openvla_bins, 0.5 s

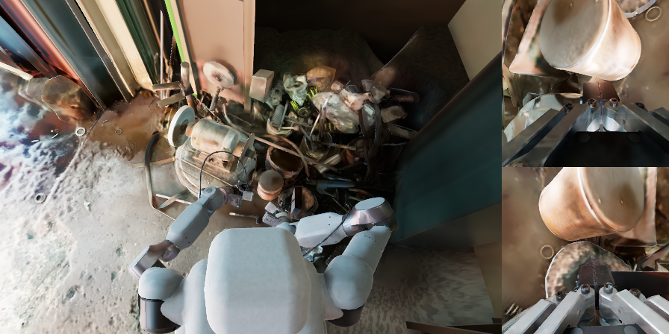R 145 164 1427, 5 -36 93, 49 -80 -33, 0. L 13 96 1453, 58 -12 80, -15 96 25, 0. Camera 1503, 2 -40 -92

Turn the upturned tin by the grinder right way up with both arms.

130 118 135 128 128 128 0 131 118 136 127 128 130 0
